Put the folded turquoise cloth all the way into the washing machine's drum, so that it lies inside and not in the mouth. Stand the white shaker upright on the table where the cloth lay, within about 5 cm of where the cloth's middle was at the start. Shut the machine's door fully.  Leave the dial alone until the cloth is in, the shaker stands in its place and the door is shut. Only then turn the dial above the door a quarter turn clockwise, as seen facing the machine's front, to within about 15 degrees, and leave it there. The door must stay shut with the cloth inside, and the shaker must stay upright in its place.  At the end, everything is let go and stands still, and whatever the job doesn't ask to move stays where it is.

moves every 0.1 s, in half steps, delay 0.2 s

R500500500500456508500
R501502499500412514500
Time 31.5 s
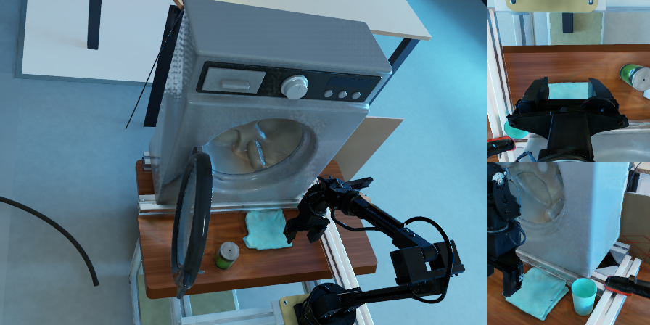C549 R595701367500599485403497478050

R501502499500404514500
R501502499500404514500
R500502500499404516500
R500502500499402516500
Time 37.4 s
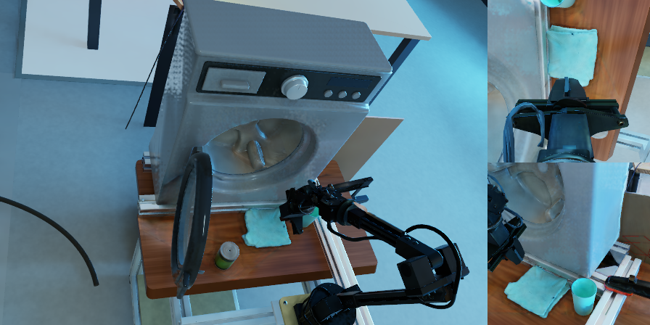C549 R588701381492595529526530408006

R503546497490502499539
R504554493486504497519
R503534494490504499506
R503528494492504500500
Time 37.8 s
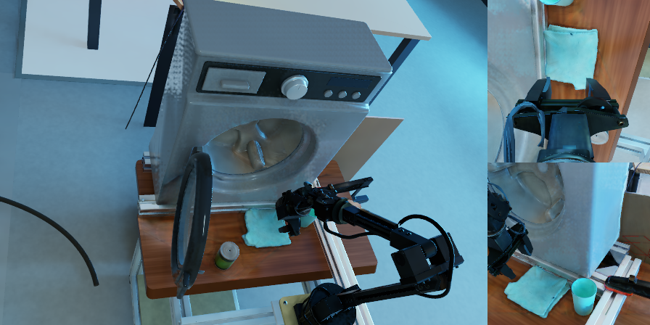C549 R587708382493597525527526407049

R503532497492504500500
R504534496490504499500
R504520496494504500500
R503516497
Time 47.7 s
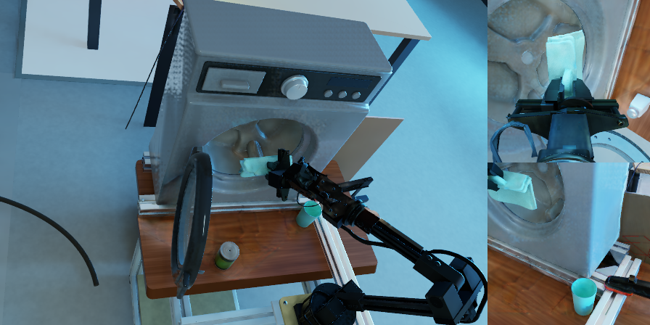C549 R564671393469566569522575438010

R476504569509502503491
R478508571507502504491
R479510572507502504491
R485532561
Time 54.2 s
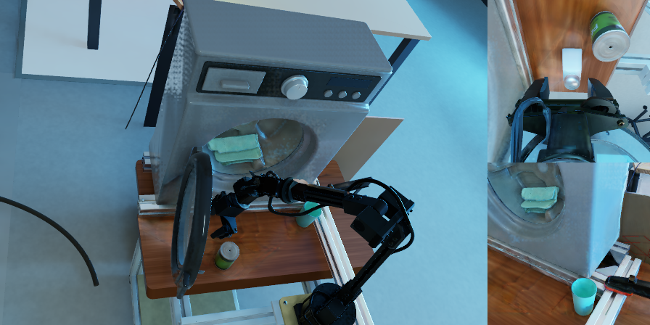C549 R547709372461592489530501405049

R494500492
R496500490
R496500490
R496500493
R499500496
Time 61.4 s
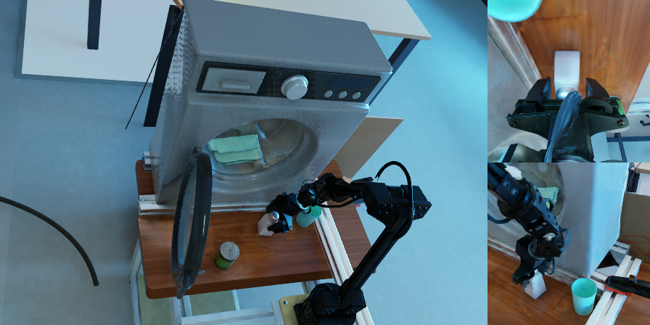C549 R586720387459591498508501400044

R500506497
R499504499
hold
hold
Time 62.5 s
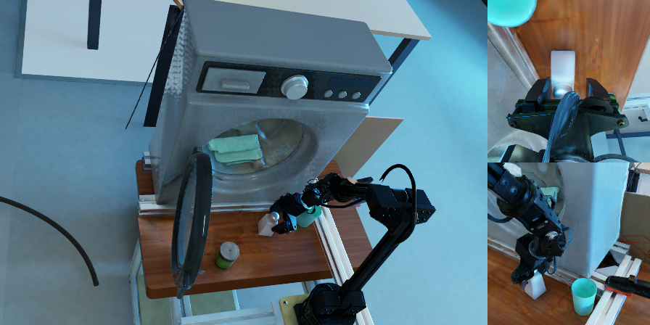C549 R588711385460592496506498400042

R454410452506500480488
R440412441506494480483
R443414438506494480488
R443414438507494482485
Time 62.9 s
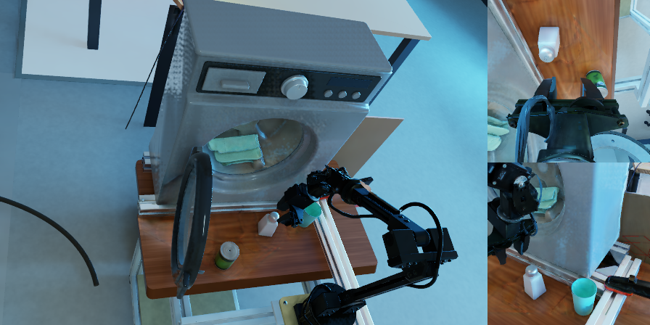C549 R580694375472596496502497400022

R442418434506494483490
R442426428506494486493
R443432424506494486500
R454446430506496489494
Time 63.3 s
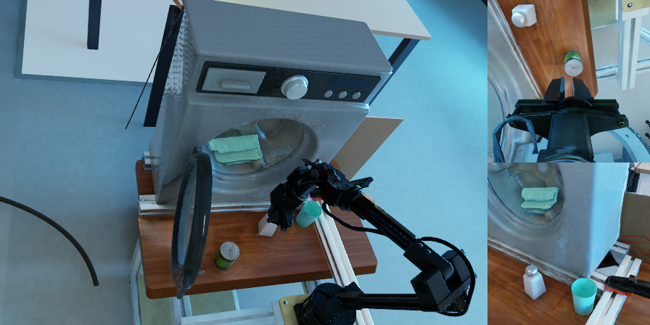C549 R570680363483598497501497400006

R463458438506496491500
R469464444504498493500
R479474465504496496500
R480480463504496496500
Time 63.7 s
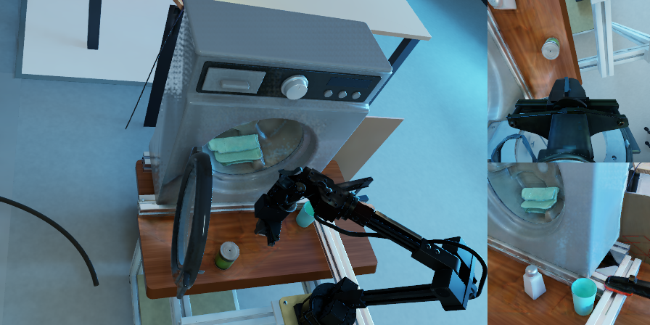C549 R561671349489599498501498400000

R474476452504502493500
R467476439503498491500
R477484461504498496500
R479484462504498496500
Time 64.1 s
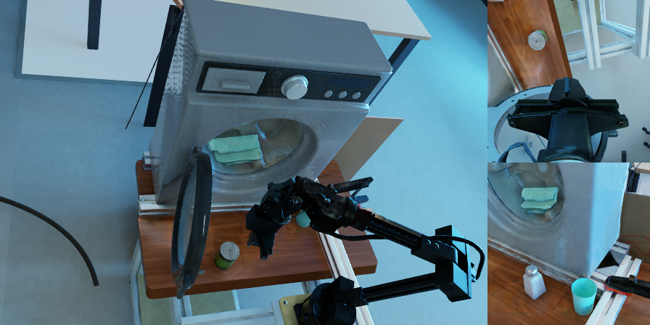C549 R555666339491600498501498400000

R474478452504502493500
R467476442503498491500
R479484462504498496500
R470486468504498496500
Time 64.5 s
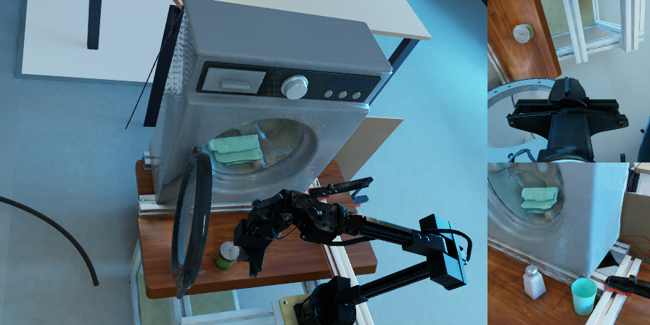C549 R550663329495600497501497400000

R457482464504500490500
R447482457504500490500
R469492475504500493500
R462496490504498490500
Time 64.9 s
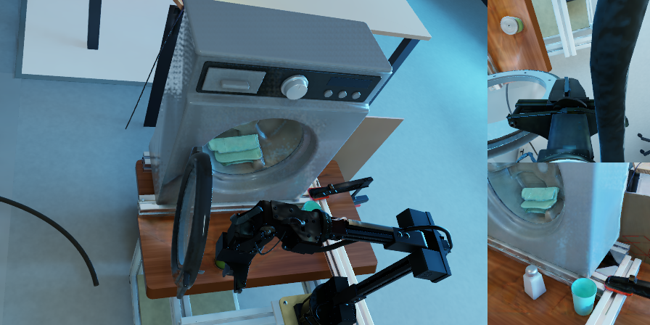C549 R542659321500600497501497400000

R443494495504498487500
R429498495506498486500
R429504503504498484500
R431510510504496484500
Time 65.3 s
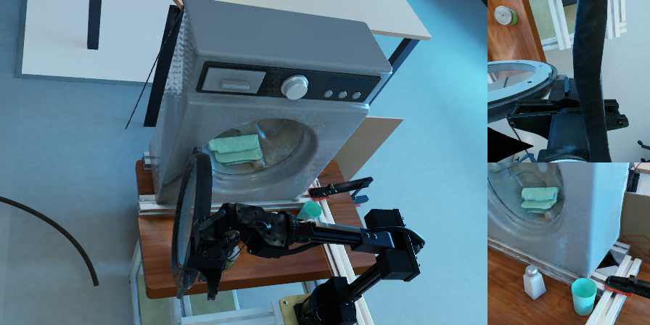C549 R532658319508600498502497400000

R439512513504496487500
R466532531504500493500
R488548547504502496500
R499536538506502497500
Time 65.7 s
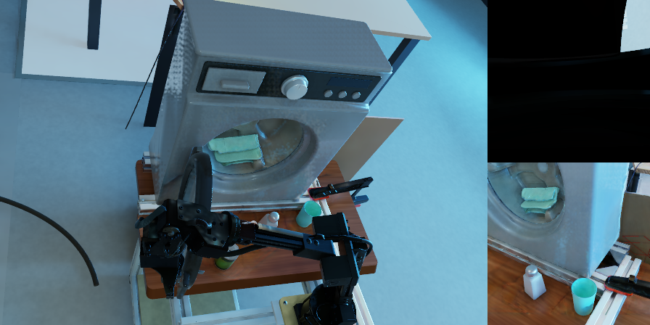C549 R520661320516599498507497400000

R521522532506502497500
R541520527
R561506521508504500500
R574492514511508497500
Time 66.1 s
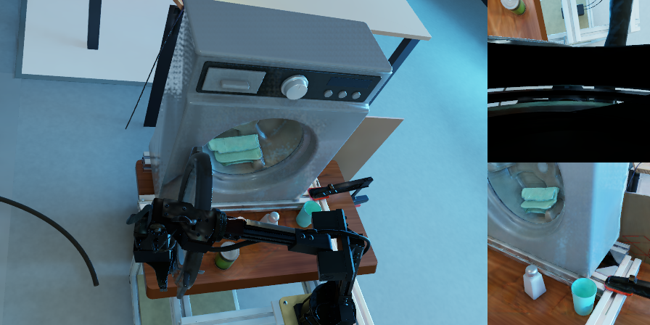C549 R525671326521598499506498400000

R555490507510504499500
R554492511511506500500
R567494515514508497500
R576492514516506496500
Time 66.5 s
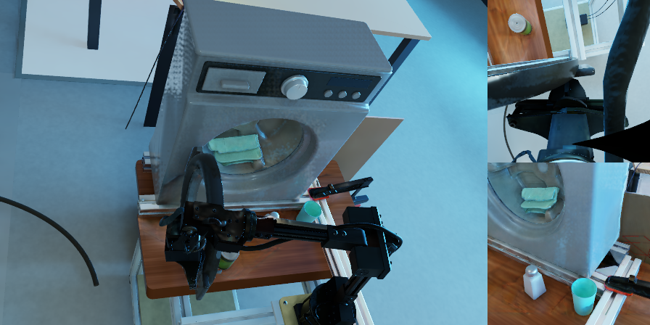C549 R537671329524597503502503400000

R548492508513504498500
R547492512513506501500
R561494524518508501500
R572492529521510501500
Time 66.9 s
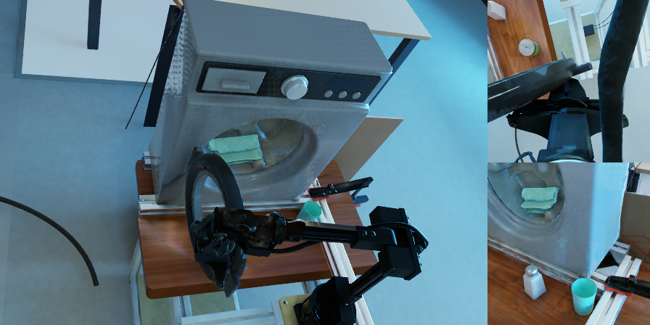C549 R547671331526596508500509400000

R568492533521516504500
R567494538524520507500
R558492538521518507500
R555492543520518508500
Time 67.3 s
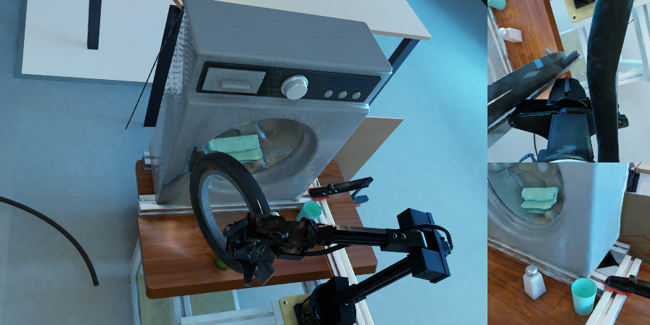C549 R560670336526595519491522403000

R555494549523522511500
R550494544521520510500
R546494545524522513500
R547496552527526515500
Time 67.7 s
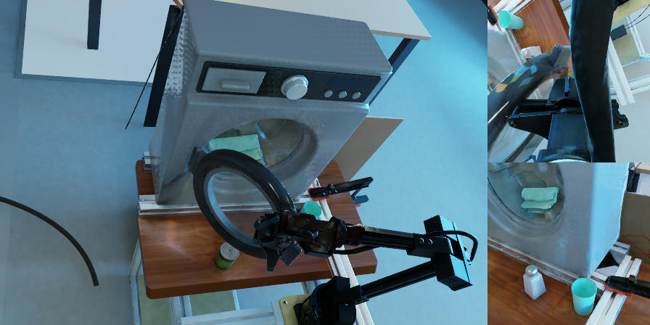C549 R571670344525593527479533408000

R547494555527528518500
R543494553526528520500
R537494553526528520500
R534494554524528521500
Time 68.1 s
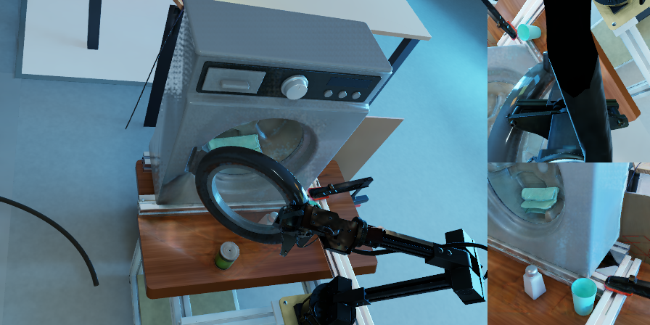C549 R579670354520590538460543419000

R533494555524526524500
R531494556524526524500
R529494554523526525500
R529494554523526525500
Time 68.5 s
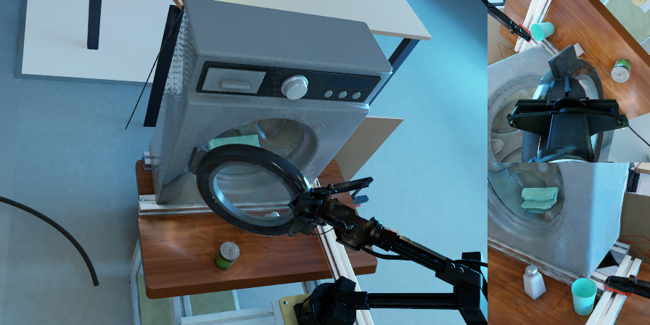C549 R584670365512587548440545434000

R526494554521526527500
R523494551520524525500
R520494548519522527500
R516496547519522530500
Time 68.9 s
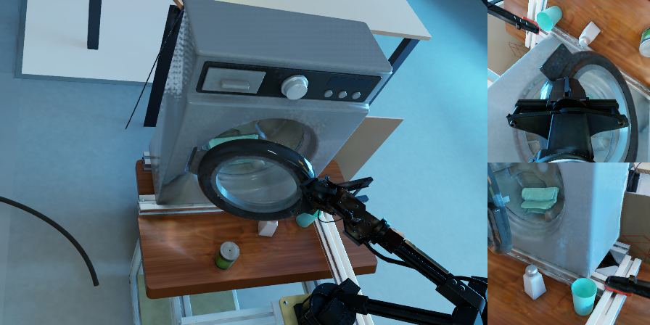C549 R588669377503580560422539452000

R514496545516520532500
R512498545513520532500
R512498545512518531500
R507500541510514530500
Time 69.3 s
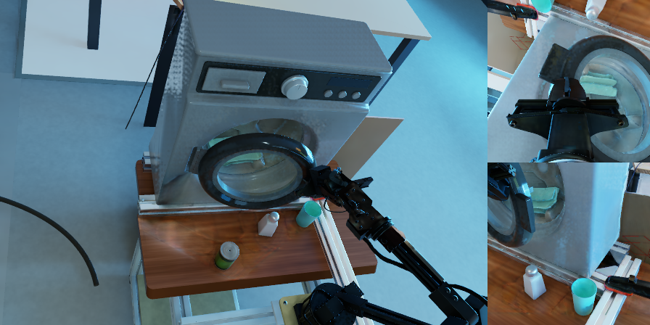C549 R589668386492572569409522466000

R509502525506510517500
R504502521504508513500
R500502523504506516500
R502502521504504513500
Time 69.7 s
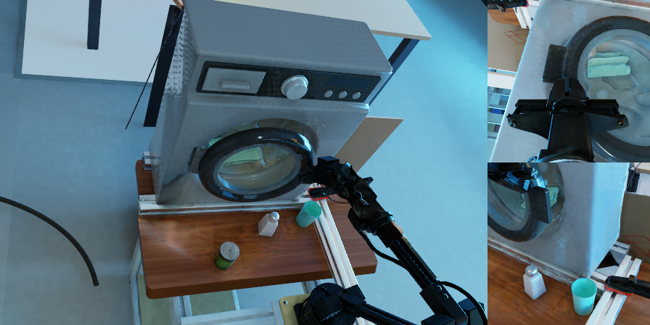C549 R589668392487567573405511472000

R504502516501504507500
R503502514500504506500
R502500513500504506500
R500500511
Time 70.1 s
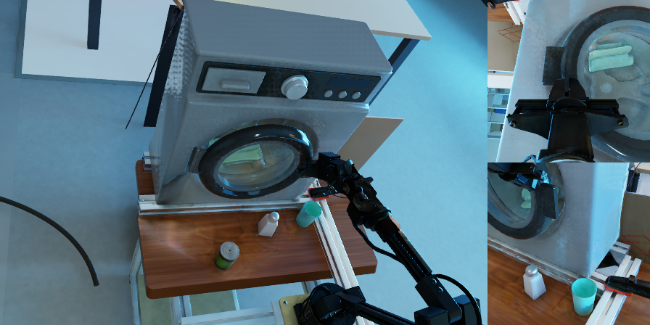C549 R589669395484565574403504475000

R500498514501502504500
R500496514503500506500
R500496514
R502496513
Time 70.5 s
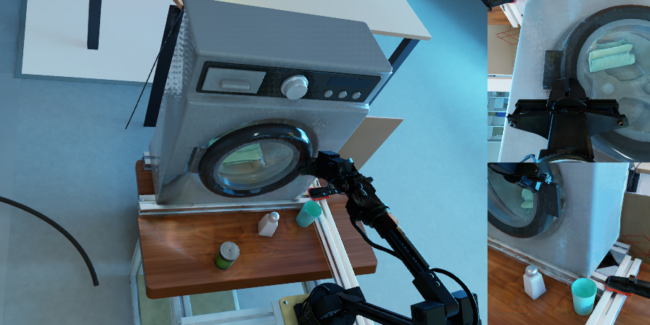C549 R589670396482566573403502475000

R500496511
R500496511
R500496511
R500496511
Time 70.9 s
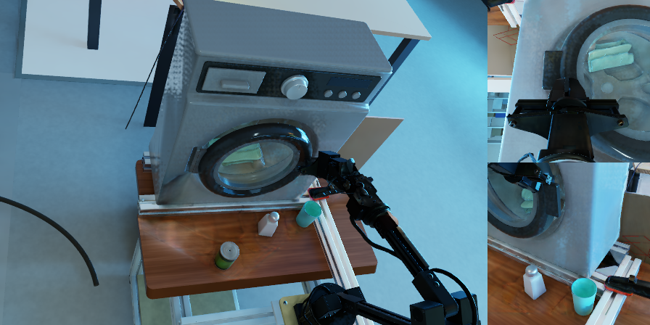C549 R589670396482566573403501475000

R500496511
R500496511
R500496511
R500496511
R500496511
R500496511
R500496511
R500496511
R496472490510500499514
R493450468517496497509
R477432466527492493513
R464420471532492493508
R455422481532490493513
R456422488537490494509
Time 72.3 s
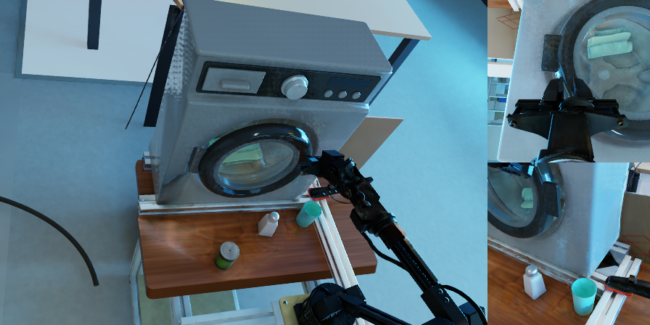C549 R586659392483555582404509474016

R456426490537492494512
R457426489535492496508
R456426488534492494512
R457426489532494496509
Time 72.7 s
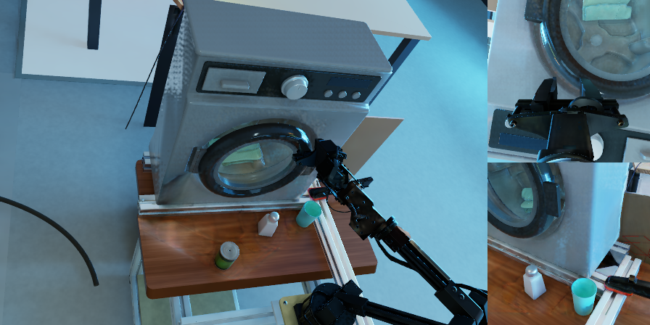C549 R577644390480533592406520473032

R455428492532494496512
R456430493534494494509
R458440512532494496506
R463450531530498496500
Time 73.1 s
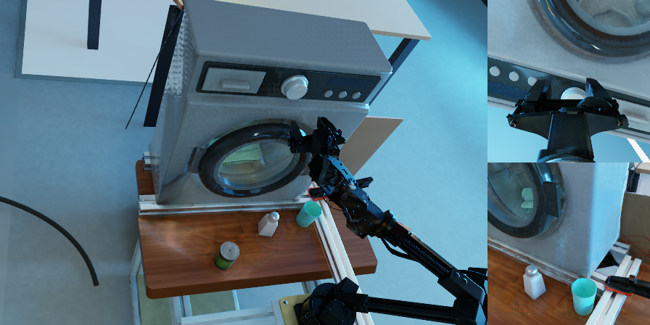C549 R569629389478512597408531475048

R479474524517500497500
R497490509
R501492501
R501492501
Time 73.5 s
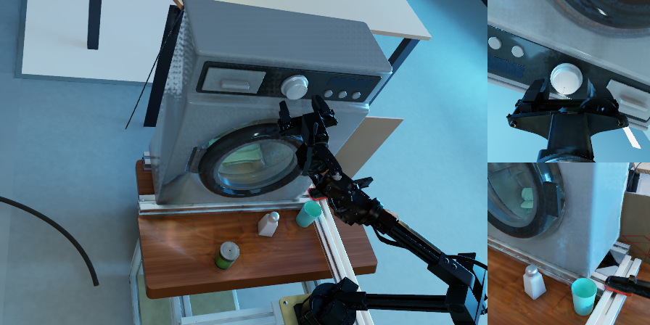C549 R564624392476501597409535478049

R501492499
R501492499
R501494501
R501496501
hold
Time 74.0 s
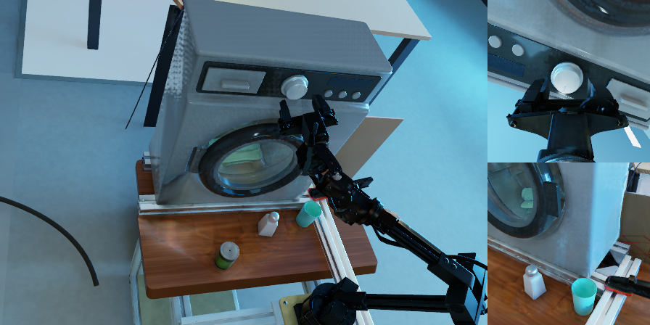C549 R564623392477500597409535478049

hold
hold
R499498507
R499496516
R499498518
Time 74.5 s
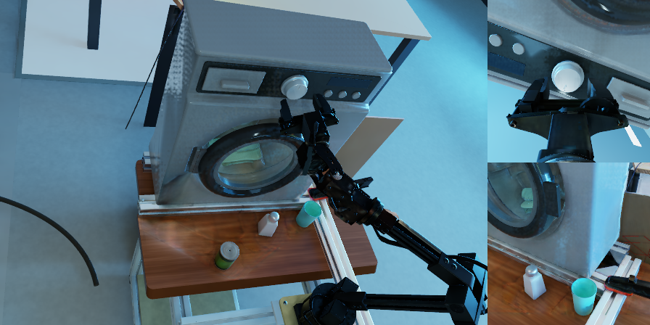C549 R564623393477499597409535478049

R499500513
R497500509
R496502510
R496502513
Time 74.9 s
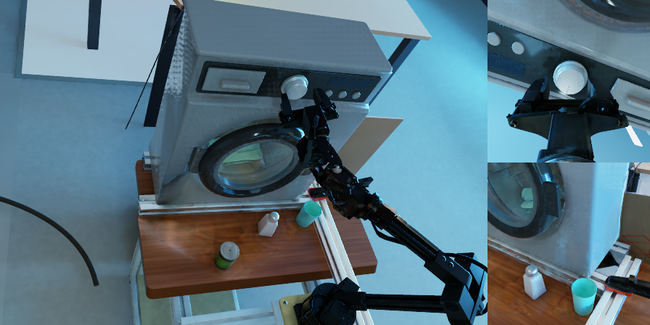C549 R564622395477499597409535479049

R496502513
R497502511
R499502507
hold
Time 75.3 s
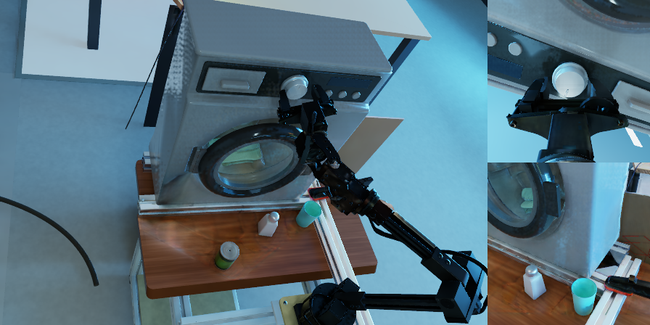C549 R563622398477499597409535479049

hold
hold
R497500500500500500460
R499500501499500501460
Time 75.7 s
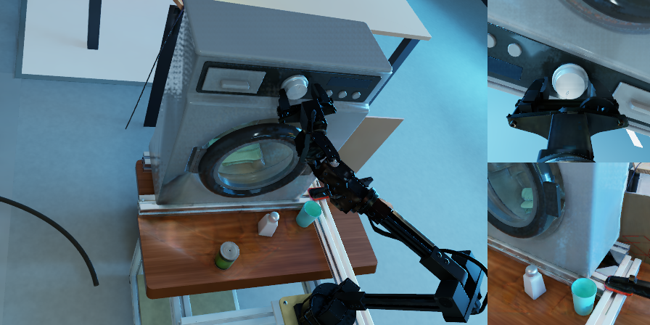C549 R563622398476499597409535478046

R501500501500502500460
R503500500500502500460
R500500500500500500460
R500500500489500543490
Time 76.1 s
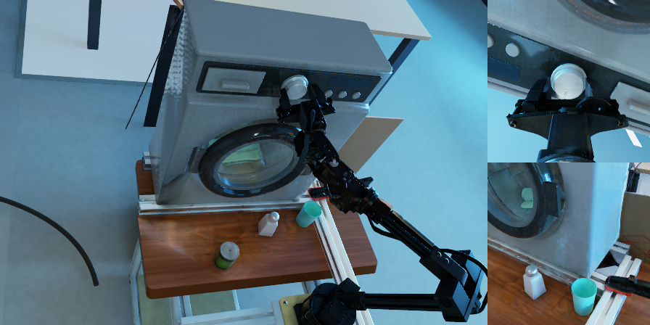C549 R563622398476499597409535478043

R500500500479500586490
R500500500477502595490
R500500500477502595490
R500500500478500596490
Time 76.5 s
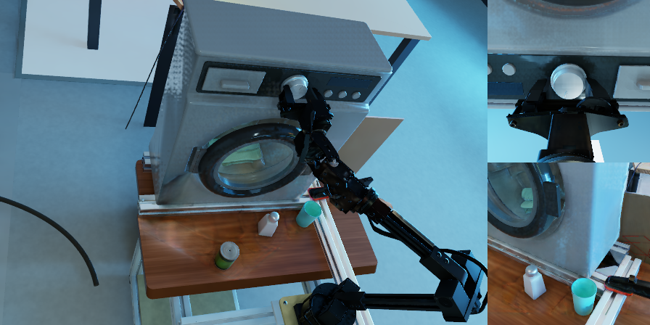C549 R563623398477499597406474478043

R500500500478500596490
R500500500479500595490
R500500500478500593490
R500500500489500548490
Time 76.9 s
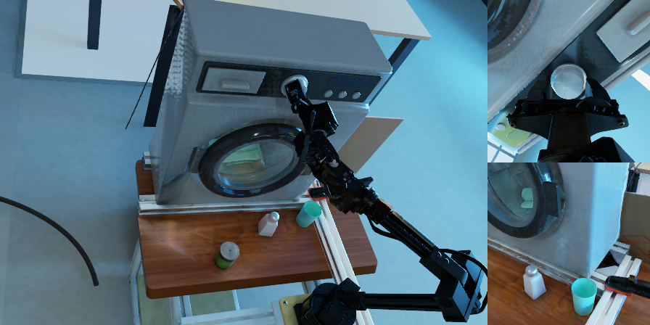C549 R563623398478500598444418487043

R500500500499500510490
hold
hold
R499498499501500499514
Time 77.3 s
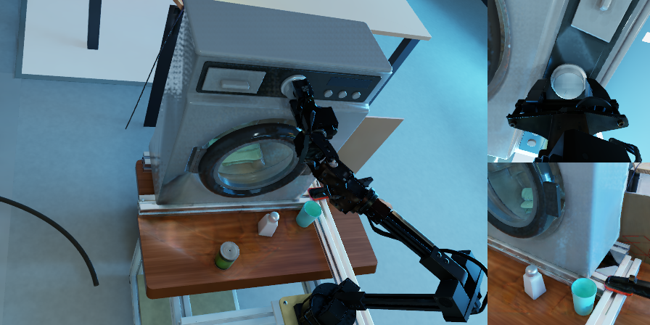C549 R562623398478500598464407492043

R499498499501500499508
R500500500501500499506
hold
hold
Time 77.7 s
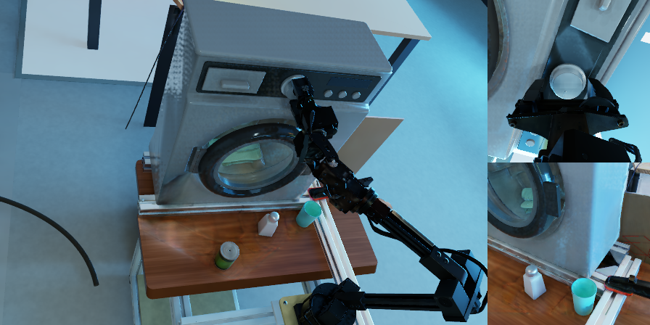C549 R562622398478499598463408491049

hold
R501500496
R501500493
R503500486
R506498480
R505500466
R508498458
R504498470
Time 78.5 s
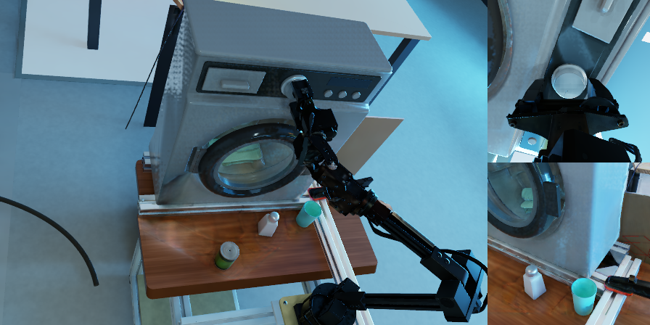C549 R563623394479499598463407492049

R505498475
R508502472
R507500470
R504500476
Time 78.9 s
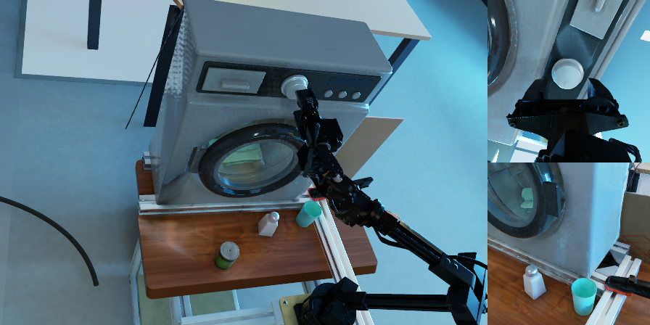C549 R564622389479499598463407491049

R503500480
R504502482
R506502483
R504502484
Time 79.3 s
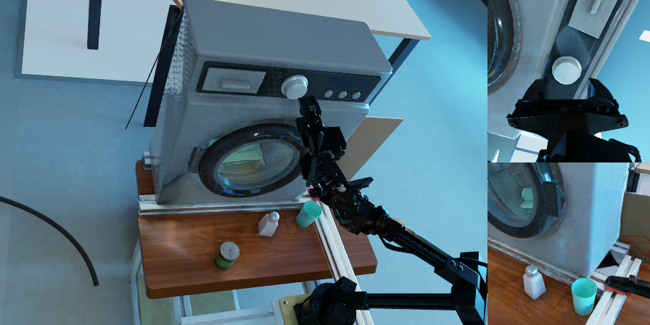C549 R565622386479499598463407491049

R504502484
R503502489
R504500493
R504502496
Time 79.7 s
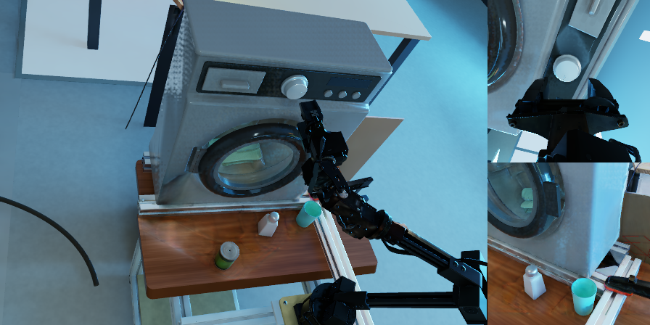C549 R565622384478499598464407491049

R503502494
R501502496
R501502496
hold
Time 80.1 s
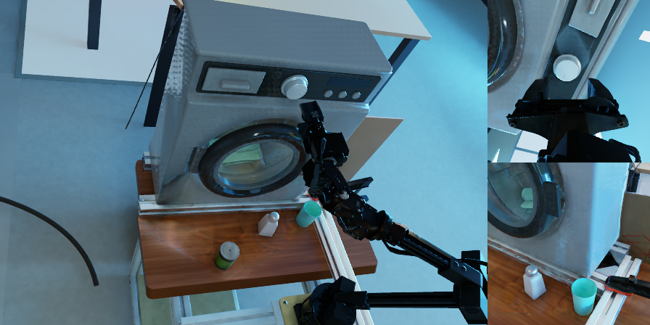C549 R565622384478499598463407491049

hold
hold
hold
hold
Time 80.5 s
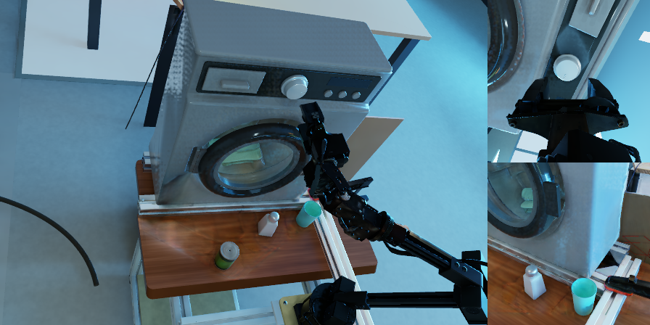C549 R565622383478499598463407491049

hold
hold
hold
hold
